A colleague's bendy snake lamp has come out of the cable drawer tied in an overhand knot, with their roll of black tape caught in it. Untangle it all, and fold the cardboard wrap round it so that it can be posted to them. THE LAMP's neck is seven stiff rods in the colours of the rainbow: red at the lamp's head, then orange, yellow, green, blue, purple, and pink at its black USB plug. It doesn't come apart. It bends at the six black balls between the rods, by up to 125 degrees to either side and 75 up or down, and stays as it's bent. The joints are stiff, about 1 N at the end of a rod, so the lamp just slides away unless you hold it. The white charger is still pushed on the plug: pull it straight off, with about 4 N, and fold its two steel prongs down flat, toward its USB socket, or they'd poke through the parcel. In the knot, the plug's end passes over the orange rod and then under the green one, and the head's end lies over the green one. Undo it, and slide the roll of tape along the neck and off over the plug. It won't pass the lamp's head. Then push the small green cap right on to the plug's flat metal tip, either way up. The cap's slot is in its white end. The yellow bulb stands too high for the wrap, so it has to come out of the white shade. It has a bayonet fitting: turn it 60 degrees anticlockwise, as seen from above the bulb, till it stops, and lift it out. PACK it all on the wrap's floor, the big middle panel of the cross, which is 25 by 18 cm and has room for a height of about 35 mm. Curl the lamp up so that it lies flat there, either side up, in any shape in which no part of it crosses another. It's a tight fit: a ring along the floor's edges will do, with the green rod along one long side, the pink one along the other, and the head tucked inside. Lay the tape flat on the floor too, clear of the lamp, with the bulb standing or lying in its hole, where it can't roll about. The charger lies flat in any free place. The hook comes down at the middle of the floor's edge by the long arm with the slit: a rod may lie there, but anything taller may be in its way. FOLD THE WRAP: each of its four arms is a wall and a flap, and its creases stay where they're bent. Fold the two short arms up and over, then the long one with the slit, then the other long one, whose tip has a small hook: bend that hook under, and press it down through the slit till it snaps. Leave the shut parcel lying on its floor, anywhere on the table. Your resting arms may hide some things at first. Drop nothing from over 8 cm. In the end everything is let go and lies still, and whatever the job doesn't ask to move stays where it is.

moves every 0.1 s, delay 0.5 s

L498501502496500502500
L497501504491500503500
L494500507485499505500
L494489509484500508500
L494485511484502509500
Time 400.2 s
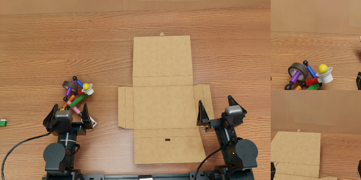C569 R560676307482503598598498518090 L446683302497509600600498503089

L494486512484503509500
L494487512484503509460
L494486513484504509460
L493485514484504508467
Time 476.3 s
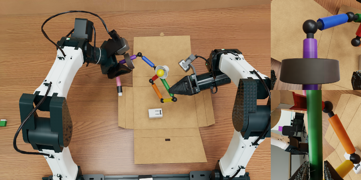C569 R528686316406527480520593530013 L489688344578561513527486405079

L497504502
L499499504501500501500
L500494507503500500500
L500494507
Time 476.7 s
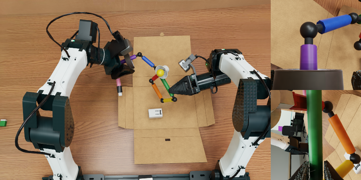C569 R528686316406527480520593531013 L492690345578560513528485405079

L500493507
L500493507503500500500
L500493507503500500500
L500493507503500500500
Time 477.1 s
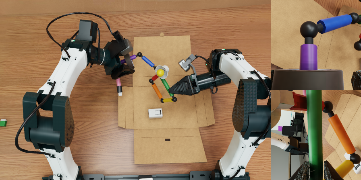C569 R528686316406527480520593531013 L492690344578561513528485405079

L500493507503500500500
L500493507503500500500
L500494505
L500497503
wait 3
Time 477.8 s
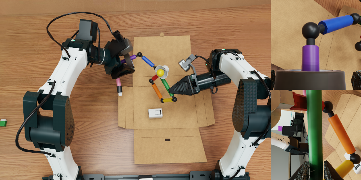C569 R528686316406527480520593531013 L492689345578560514528485405079

L499500500500500501460
L499500500500500501460
L499500500500500501460
L499500500500500501460
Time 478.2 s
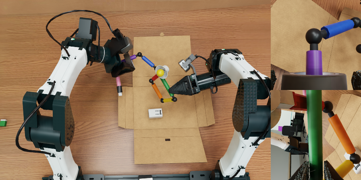C569 R528686316406527480520593531013 L492688346579560515528487405079

L499501500500500501460
hold
hold
hold
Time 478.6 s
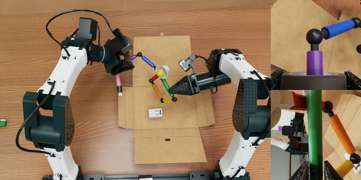C569 R528685316406527480520593531013 L492688346579560515528487405061

hold
R500500500498500500490 L493494500502499501490
R500499499 L487488501504499502490
R501499500497500500490 L484486500504499502490
L483485500504499501490
R501499501 L479489495502497500490
R502500502498501500490 L477492490499496499490
R502499501 L478494489498491498490
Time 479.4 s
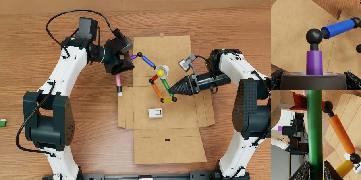C569 R528685316406527480520593531013 L492688346578560514528486405061

R502499500 L479496488498487496490
R502499500 L483495491498482495490
R502498499 L485495492496479494490
R502498499497501499490 L491496491494478493490
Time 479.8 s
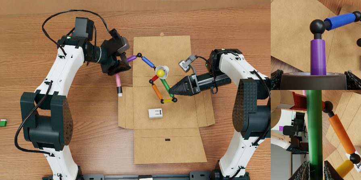C569 R528685315406527480520593529013 L488688345577562514529485406061

R503498499497502499490 L497497489492478493490
R503498499497502499490 L497498489491477492490
R503499499497501500490 L495498490491476492490
R503500500 L495499490491476492490
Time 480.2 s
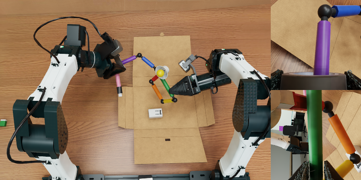C569 R528685315406527480520593529013 L483689344577559524539485409061

R503501500 L495500491491476492490
R503501501 L495500493492476492490
R503501501 L495500493493476492490
R503501501 L494500494493475492490
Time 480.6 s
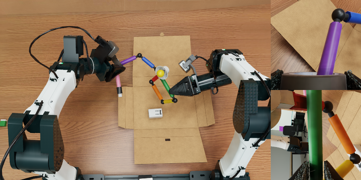C569 R528684315406527480520594529013 L482689343574554539556481419061

R503501501 L492500494493475492490
R503501500497502499490 L492501494494475492490
R502501500 L491501494495475492490
R502501500 L491501495495474493490
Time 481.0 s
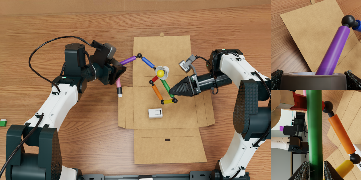C569 R528684314406527480520594529013 L483689341569551552570474433061

R502500500 L490500495495474493490
R502500500 L490500495496474492490
R502500499 L489501494497474492490
R502500498497501500490 L489502492497474492490
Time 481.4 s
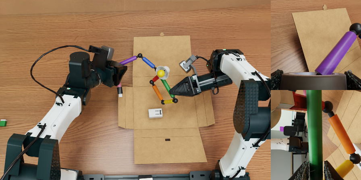C569 R528684314406527480521594528013 L484689340560548564580466451061

R502501498497501499490 L489502490497474492490
R502501498497501499490 L490503486497477494490
R502501498497501499490 L491504482498481495490
R503500499497502499490 L492504479499486496490
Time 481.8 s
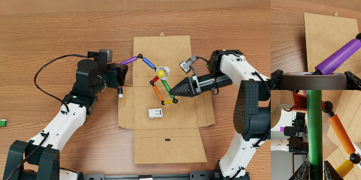C569 R528684314406527480521594527013 L484690339548548574586459470061

R503499499497502499490 L492505477500490497490
R503499500497502499490 L492505476500493498490
R503500501497502499490 L494506476500495499490
R503500500496502499490 L494506475499496500490
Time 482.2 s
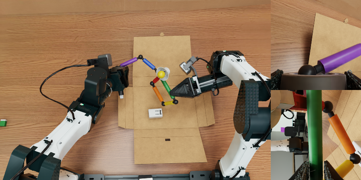C569 R529685314406526480521594525013 L486691336536548580588453489061

R503500500496502499490 L494508474499496500490
R503500500496502499490 L494508474499496500490
R504500500496502499490 L494508475499496500490
R504499500496502499490 L494508476499496500490
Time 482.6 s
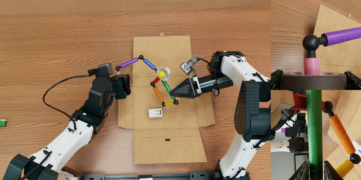C569 R529684313406526480522595524013 L487694329532550581587451495061

R503499500496502498490 L494507476500496500490
R503499499496502498490 L493507477500496500490
R503499499496501499490 L492508477500496500490
R503501500496501499490 L492507480500496500490
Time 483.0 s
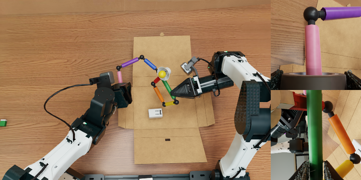C569 R529684313405526481522595522013 L488695322533551579587451495061

R503501500497501499490 L492507483500496500490
R503502501497501499490 L491506488500496500490
R503502501497501499490 L491506490500496500490
R502502502 L491504494500496500490
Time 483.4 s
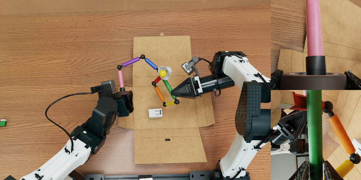C569 R530684313405527482523595521013 L489697315534552578587451495061

R502502502 L492503496501496500490
R502502502 L492503497501496500490
R502502502 L492503497501497500490
R502502505499501499490 L494501499501497500490
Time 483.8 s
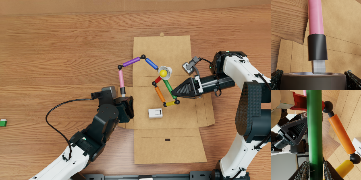C569 R530684313405526482523595520013 L490698310534552578587451495061

R502502507 L496499500501497499490
R502502508500501499490 L498497502502498499490
R501502510502501499490 L500495503502498498490
R501502512 L501493504502498498490
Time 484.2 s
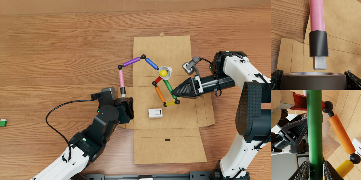C569 R530684313405526482523595520013 L490698310534553578587451496061

R501501510 L501492504503498498490
R501501508 L501491504503498497490
R501502507 L499492503503498498490
R501502507 L499492503503498498490
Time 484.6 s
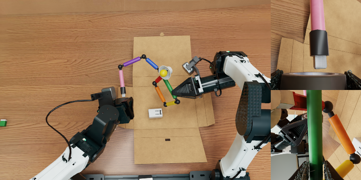C569 R530684314405527482523595519013 L490698310534553578587451496061

R501503505 L499492503503498498490
R501504504 L499492503503498498490
R501504504 L499492503503498498490
R501504504 L499492503503498498490
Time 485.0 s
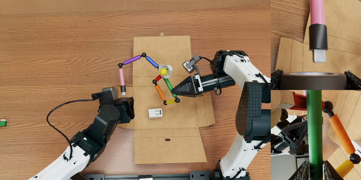C569 R530683315405527483523595521013 L490699310534553578587451496061

R501504504 L499492503503498498490
R501504503 L499492503503498498490
R501504502 L498493502502498498490
R500502501 L498495501
L498495501
L498495501
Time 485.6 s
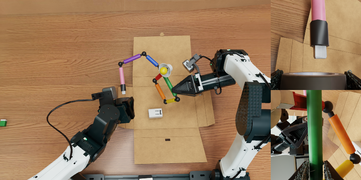C569 R530683316405527483524595521013 L490698310534553578587450496061

L498495501
L498495501
L498495501
L498495501
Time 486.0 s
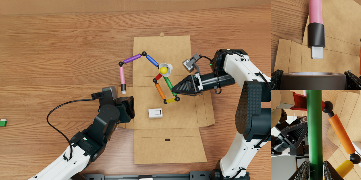C569 R530684316405527483524595520013 L491698310534552578586450496061

L499497501
L499498501
L499498501
L499498501
L499498501
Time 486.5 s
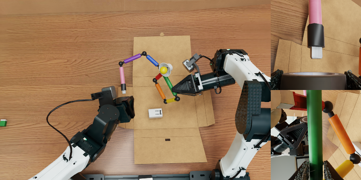C569 R530684316405527483524595520013 L490697311534551579586449496061

L499498501
L499498501
R511502508503503499490 L500503489499499501490
R522504516505506498490 L502508477496499501490
R532505523507509497490 L508510479491500500490
R535504525507510497490 L510512488487500499490
R535504524507510497490 L514510496485500497490
R535504525507510498490 L521503499485501495490
R535504525507510498490 L525504497483502494490
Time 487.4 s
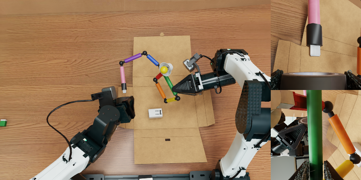C569 R532684318405528485525595521013 L491696309534551579586449495061

R530503522506509498490 L525505496483502494490
R522501516505507499490 L528506496481502493490
R516500511503505499490 L531506495478501493490
R509500506501503500490 L534507495476500492490
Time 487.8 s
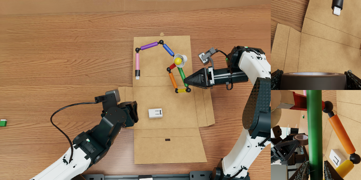C569 R543686327405531500530592526013 L494698306533560573586449502061

R505500503 L535506495475500492490
R502500501 L534506494474499492490
L534506493474498493490
L534507493474497494490
